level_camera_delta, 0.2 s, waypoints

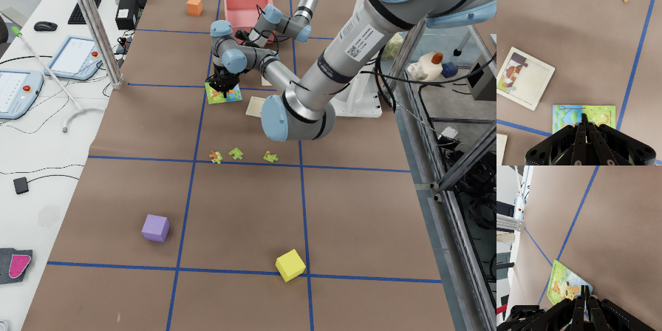R -37 998 1162, -50 82 -29, 71 58 41, 5. L -78 996 1045, 0 100 0, -97 0 -22, 1. Camera 1017, 2 82 57, 100 -2 0

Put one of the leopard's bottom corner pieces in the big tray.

R501502502501500499500 L498497503501500501540
